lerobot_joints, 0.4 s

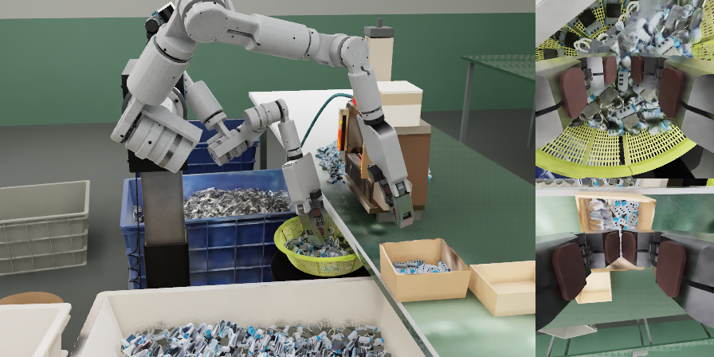R joints 57 64 -63 -83 -39 -56 21, 595 -517 177, 34 8 -94, -1 100 8, 17. L joints -125 -114 159 -86 -14 104 -43, 498 -70 -81, 27 -18 -95, -58 -81 -1, 31. Camera 84 -1769 769, 13 93 -34, 99 -14 0
{"right_j1.pos": 56.8, "right_j2.pos": 64.3, "right_j3.pos": -62.9, "right_j4.pos": -83.0, "right_j5.pos": -39.4, "right_j6.pos": -56.3, "right_j7.pos": 20.9, "right_grip.pos": 17, "left_j1.pos": -125.0, "left_j2.pos": -113.9, "left_j3.pos": 158.9, "left_j4.pos": -85.7, "left_j5.pos": -13.7, "left_j6.pos": 103.8, "left_j7.pos": -43.3, "left_grip.pos": 30}

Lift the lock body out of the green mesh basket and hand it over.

{"right_j1.pos": 56.8, "right_j2.pos": 64.3, "right_j3.pos": -62.9, "right_j4.pos": -83.0, "right_j5.pos": -39.4, "right_j6.pos": -56.3, "right_j7.pos": 20.9, "right_grip.pos": 16, "left_j1.pos": -124.9, "left_j2.pos": -113.8, "left_j3.pos": 159.0, "left_j4.pos": -85.4, "left_j5.pos": -13.6, "left_j6.pos": 103.3, "left_j7.pos": -43.3, "left_grip.pos": 34}
